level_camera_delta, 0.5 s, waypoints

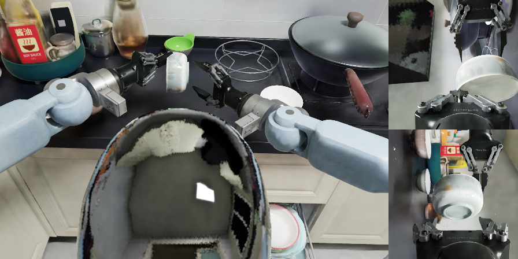R 13 475 717, -71 -1 70, 2 -100 0, 80. L -54 420 730, 69 0 72, -6 100 6, 6. Camera 631, 2 69 72, 100 -2 0

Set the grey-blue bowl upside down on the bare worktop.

R483501504500499501499 L500500500500500500494
